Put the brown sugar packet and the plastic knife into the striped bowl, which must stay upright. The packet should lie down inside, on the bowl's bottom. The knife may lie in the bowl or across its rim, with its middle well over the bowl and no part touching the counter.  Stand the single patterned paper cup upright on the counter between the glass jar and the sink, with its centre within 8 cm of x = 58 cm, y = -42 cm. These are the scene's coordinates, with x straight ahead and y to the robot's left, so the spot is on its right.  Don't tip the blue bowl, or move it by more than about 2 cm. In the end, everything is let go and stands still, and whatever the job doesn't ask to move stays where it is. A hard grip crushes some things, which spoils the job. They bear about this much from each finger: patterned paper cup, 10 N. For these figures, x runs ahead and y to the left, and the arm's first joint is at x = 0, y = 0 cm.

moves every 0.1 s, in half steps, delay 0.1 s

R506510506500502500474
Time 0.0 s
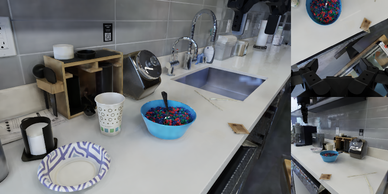C524 R556507356501600502592499540085

R509520514500502500474
R524552535500506500474
R537580552500512500490
R556612577498520500484
R569636594498526500500
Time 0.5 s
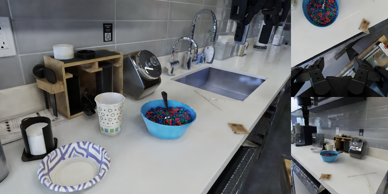C524 R558512360500600502593499538060

R579652606498532500500
R586662615498536502500
R588668617498538502500
R590670619496540502500
R588674615496540502500
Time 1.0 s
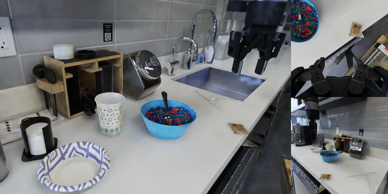C524 R569534376500600502598499522059

R586678613496538500500
R573678594498532500500
R560678575498526500500
R543662550498516500500
R529648530498510500500
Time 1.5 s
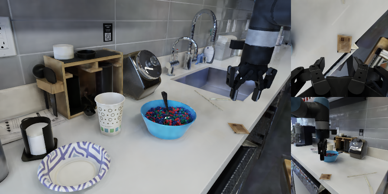C524 R581560393500600501600500504059

R517618513
R510594505
R504568498
R502548496
R502530496
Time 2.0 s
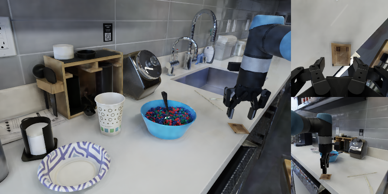C524 R583576396500600501600500501059

R502520496
R502512496
R500508496
R500506496
R500506496
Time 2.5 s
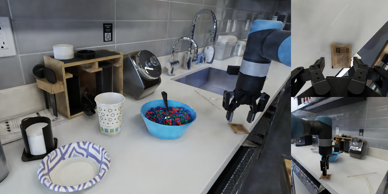C524 R584579396500600501600500500059

R500506496
R500504496
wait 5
R500500500
R502502500
R502504500
R502506500
R502508502
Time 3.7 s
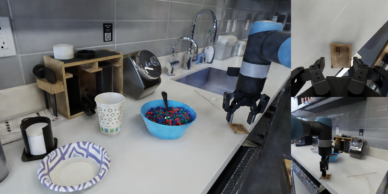C524 R584580395500600500600500500059

R502508502
R502508502
R502508500
R502508500
R502510500
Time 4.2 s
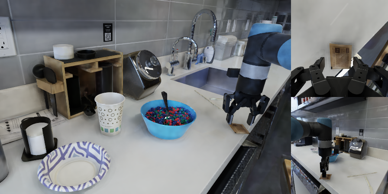C524 R584581395500600500600500500059

R502510500
R502508500
R502508500
R502508500
R502508500
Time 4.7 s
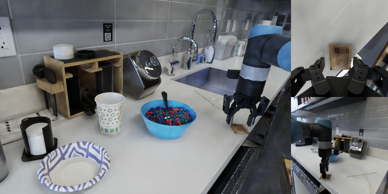C524 R584582395500600500600500500059

R502510500
R502510500
R502510500
R502510502
R502508502
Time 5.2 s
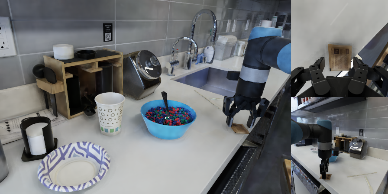C524 R584583395500600500600500500059

R504508502
R504508500
R504508500
R502508500
R502508500
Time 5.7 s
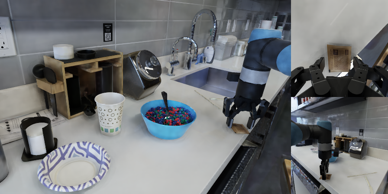C524 R585584395500600500600500500059

R500508500
R500510500
R500510500
R500510500
R500510500
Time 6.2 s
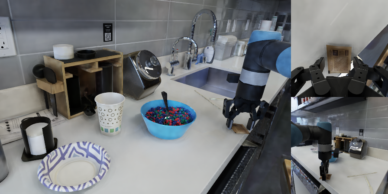C524 R585585395500600500600500500059

R500508500
R500508500
R500508500
R500500500
hold
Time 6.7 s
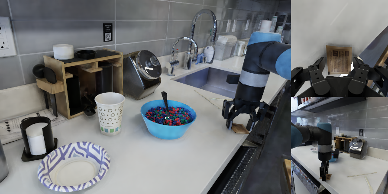C524 R585586395500600500600500500059

hold
R500496500
hold
R500492500
R500488500
R500490500
R500492500
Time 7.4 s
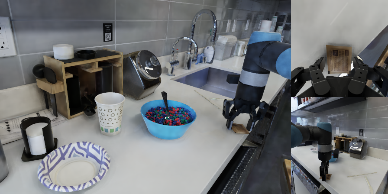C524 R585586395500600500600500500059

R500494502500500500489
R500494502502500500489
R500494504502500500489
R500494504
R500486502
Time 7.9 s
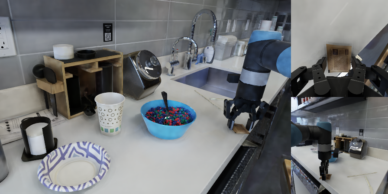C524 R585585395500600500600500500050

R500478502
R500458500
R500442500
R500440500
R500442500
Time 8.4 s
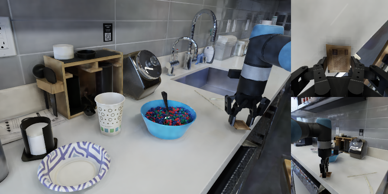C524 R585580395500600500600500500048

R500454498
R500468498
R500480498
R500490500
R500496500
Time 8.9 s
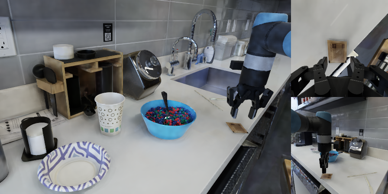C524 R585574395500600500600500500048

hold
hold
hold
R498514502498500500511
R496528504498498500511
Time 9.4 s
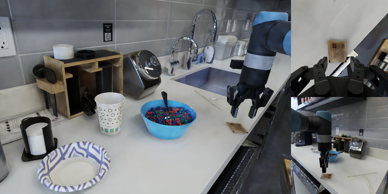C524 R585573395500600500600500500048

R494540506498498500511
R494550506498496500511
R494544504
R496538502
R496526500
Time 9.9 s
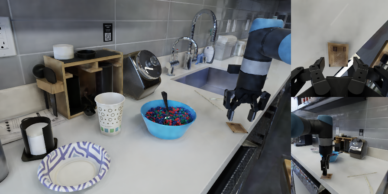C524 R584578396500600500600500501059

R498518498
R498512498
R498508496
R500506496
R500506496
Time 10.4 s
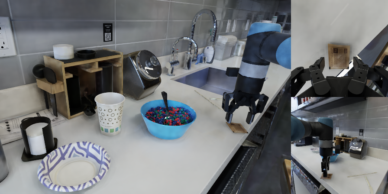C524 R584580397500600500600500502059

R500504498
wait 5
R500502500
hold
R500506500
R500506500
R500508500
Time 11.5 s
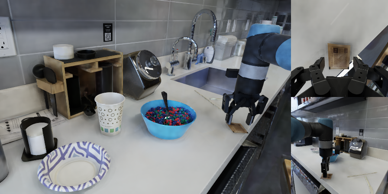C524 R584581396500600499600500502059

R500508500
R500508500
R500508500
R500508500
R500508500
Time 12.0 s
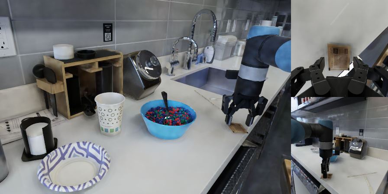C524 R584582396500600499600500502059

R500508500
R500508500
R500508500
R500508500
R500508500
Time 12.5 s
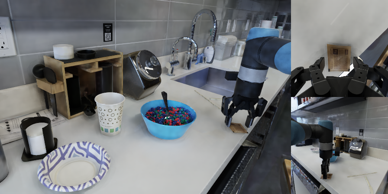C524 R584584396500600499600500502059

R500508500
R500508500
R500508500
R500506500
R500506500
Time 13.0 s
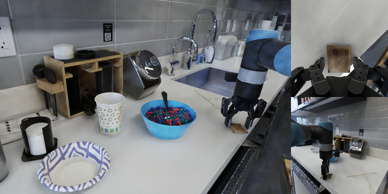C524 R584585396500600499600500502059

R500506500
R500504500
R500504500
R500506500
R500506500
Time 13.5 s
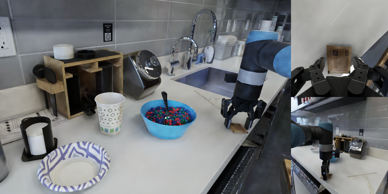C524 R584586396500600499600500502059

R500508500
R500508500
R500500500
hold
hold
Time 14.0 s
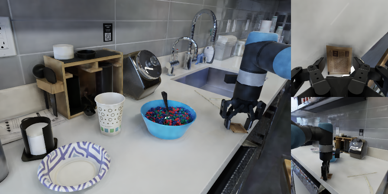C524 R584586396500600499600500502059

hold
R500496500
R500500500
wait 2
R500498500
R500496500
R500494498
R500492498
R500492500
R500494500
R500494502
R500494502
R500494502
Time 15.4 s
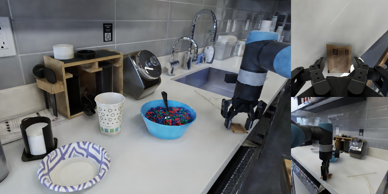C524 R584586396500600499600500502059

R500494502502500500489
R500494502502500500489
R500496502502500500489
hold
hold
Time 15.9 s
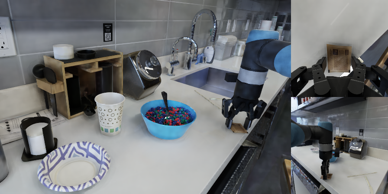C524 R584585396500600500600500502050

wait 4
R500504500
R500504498
R500506498
R500506498
R500506498
R500504498
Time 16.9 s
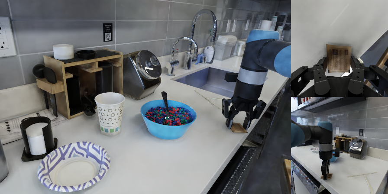C524 R584585397500600500600500502048

R500504498
R500504498
R502504498
R502502498
R502502496
R500502496
R500502496
R500502496
R502502496
R502502496
R502502496
R500502496
R500504498
R500504498
R500502498
R500502498
R500490498
R500478498
R500456498
R500434500
R500432502
R500434502
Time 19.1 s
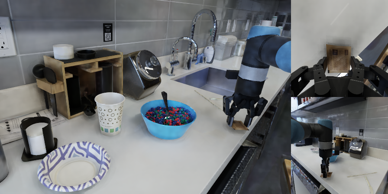C524 R584581396500600500600500502048

R500450502
R500462502
R500476504
R500484504
R500490504
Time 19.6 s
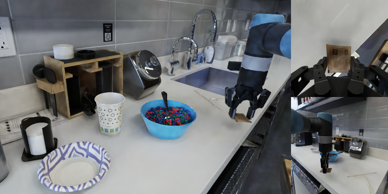C524 R584575396500600500600500502048

R500492504
R500494504
R500494504
R500494504
R500496502
hold
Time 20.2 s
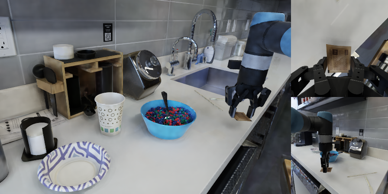C524 R584574396500600500600500502048

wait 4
R498488500
R498474498
R473450487
R449428475498498500500
R406416453498496500500
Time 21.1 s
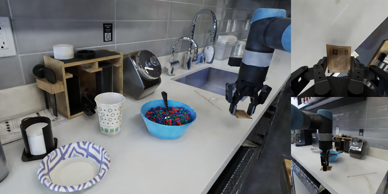C524 R583570396500600500600500502048

R373410435500494500500
R342430418500490500500
R321450407500488500500
R309472400500486500500
R301486396500486500500
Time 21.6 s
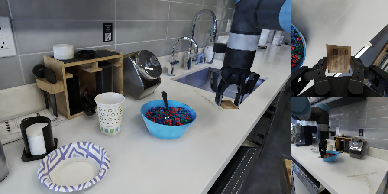C524 R564559387500600500600500506048

R297496393500486500500
R295500391500484500500
R295502391500484500500
R295504391500484500500
R295504391500484500500
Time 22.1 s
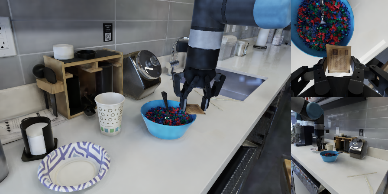C524 R534558372500600500599500514048

R295504391500484500500
R293506391498484500500
R293506391498484500500
R295508391498484500500
R295512391500486500500
